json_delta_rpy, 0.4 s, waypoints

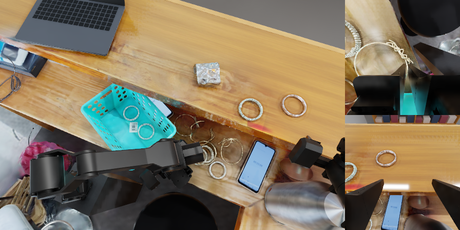R 351 -307 285, 77 1 -64, 2 -100 0, 86. L 185 52 27, 0 1 -100, -89 45 0, 2. Camera 115 3 779, 32 13 -94, 38 -93 0

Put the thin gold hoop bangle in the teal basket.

{"right": {"position": {"x": 0.0, "y": 0.0, "z": 0.1}, "rotation": {"roll": 0.0, "pitch": -0.1, "yaw": 0.0}}, "left": {"position": {"x": -29.7, "y": -9.8, "z": 137.0}, "rotation": {"roll": -16.3, "pitch": 2.3, "yaw": 7.9}, "grip": 0.00}}
